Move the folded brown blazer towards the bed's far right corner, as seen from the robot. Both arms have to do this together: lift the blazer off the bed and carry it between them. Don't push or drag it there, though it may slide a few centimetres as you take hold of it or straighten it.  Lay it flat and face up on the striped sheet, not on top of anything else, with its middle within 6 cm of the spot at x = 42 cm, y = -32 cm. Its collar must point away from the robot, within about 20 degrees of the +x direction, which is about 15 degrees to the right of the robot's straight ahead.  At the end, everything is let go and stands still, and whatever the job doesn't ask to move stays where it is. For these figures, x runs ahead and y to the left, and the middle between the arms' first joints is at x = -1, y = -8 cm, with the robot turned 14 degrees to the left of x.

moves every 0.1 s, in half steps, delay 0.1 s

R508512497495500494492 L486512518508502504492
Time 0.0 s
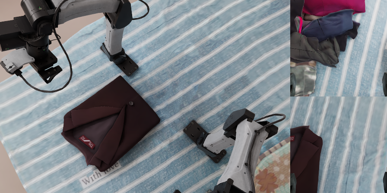C579 R413688306466587465430502572098 L523687193466587465428499569098

R516524496491498487492 L470524537515504507492
R526536491486498481495 L455536554523506511495
R530534491481498477500 L448536567526508516500
R532528489478498479500 L449530566526506518500
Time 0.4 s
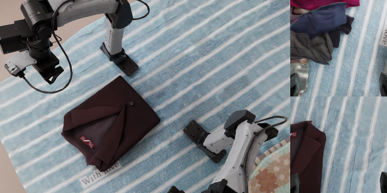C579 R415694306474589464430508571091 L519692198465589473429494570091

R532530487476498478500 L446532566528504522500
R533534484475496476500 L445534567528504522500
R533534484474496477500 L445536564528504522500
R530536483474496477500 L444536563529504523500
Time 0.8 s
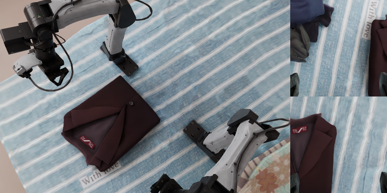C579 R419701305485589457433523570091 L512700208459590487432479571091

R532536482474496477500 L444536563530504525500
R529532482474494477500 L444534560529506523500
R529536482474494477500 L444536560529506523500
R530540483472494478500 L443538558530506525500
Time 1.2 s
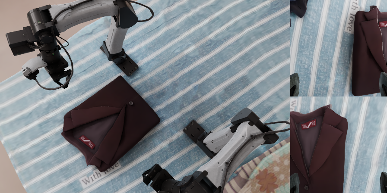C579 R423709304497586449438538568091 L505709217453588501436465568091

R530540483472494478500 L447536556530506525500
R528540485472494478500 L448538555530506525500
R526542481470492479500 L447538553530508528500
R524542482472492478500 L449538552529508526500
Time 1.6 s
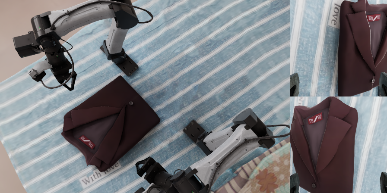C579 R427718304509580441444553564091 L499719225447583516440450563091

R524550482474494477500 L449542549529508526500
R520554483472494475500 L450544546530508528500
R521556485472494475500 L452548542530510525500
R517560486472496475500 L455554540530510525500
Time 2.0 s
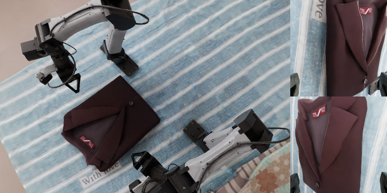C579 R431730302521572434451566557091 L494731233441575530447436555091

R517562486472496478500 L455556537530510525500
R515560487473496480500 L459554535529510526500
R512562486474496482500 L461556531526510526500
R508560487475498486500 L463550524523510525500
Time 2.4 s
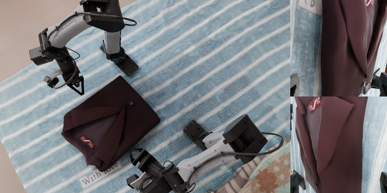C579 R433741302530564429459575551091 L491742237438567541451427547091

R506554488477498489500 L468544521519508523500
R503538490480500492500 L472528515515508521500
R500528490482500496500 L477520512508506519500
R501524492486500498500 L481516511504506516500
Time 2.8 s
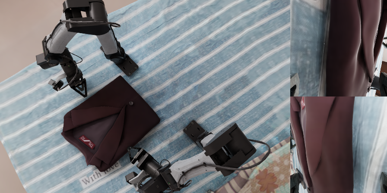C579 R434752301534558426463581546091 L488752239435560547456420541091

R505522494489500495500 L487516512504506512500
R505516494492502496500 L491516511506506508500
R506512495492502496500 L494514512506504508500
R508512497494502495500 L499520513505504504500
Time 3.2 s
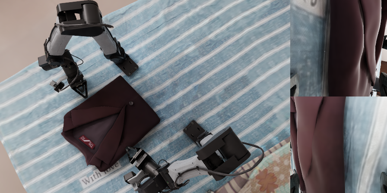C579 R433756301534556424463582543091 L485755239432556548462418542091

R509518499495500494500 L504526512
R510524500498500494500 L507532513505502494500
R511528505 L511536512504502492500
R511528509 L514536512505500489500
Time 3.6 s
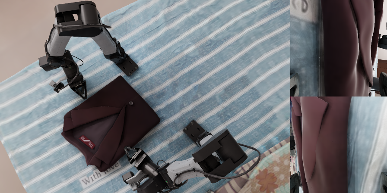C579 R433756299533551420464585539091 L484754239430551550468415541090

R513526511508498497500 L518536512502500486500
R514526512508496497500 L521536512503498483500
R514526512509496496500 L521536512503498483500
R515526511510496497500 L521536512503498483500
